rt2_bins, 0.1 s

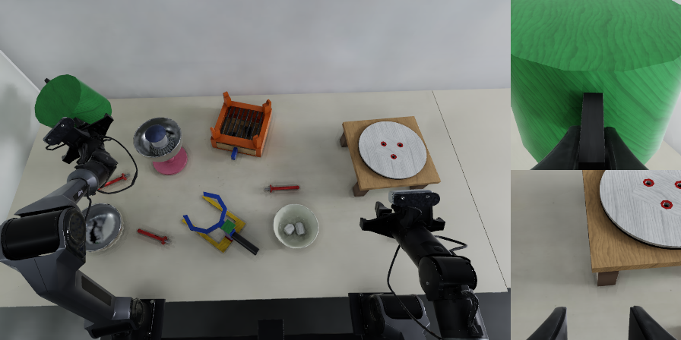R 209 -303 221, 74 -2 -67, -3 -100 0, 34. L 474 467 189, 78 52 -34, 62 -72 30, 11. Camera -1 -2 857, 44 0 -90, -2 -100 -1

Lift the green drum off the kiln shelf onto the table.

0 128 128 128 128 128 128 169 129 138 116 137 136 131 255
